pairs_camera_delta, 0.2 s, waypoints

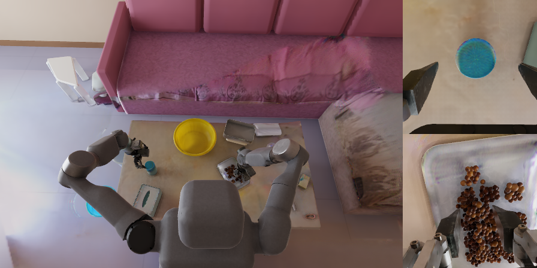R 247 275 1557, -1 49 87, -87 43 -25, 38. L -335 170 1447, 30 47 83, -5 87 -48, 87. Camera 1523, 1 -49 -87

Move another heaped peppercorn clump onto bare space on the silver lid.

R: position x=-1 y=+3 z=+7 rotation rx=-0.3 ry=-0.2 rz=+0.1 grip=-38 | L: position x=+0 y=-1 z=+0 rotation rx=+0.1 ry=-0.1 rz=-0.1 grip=+1
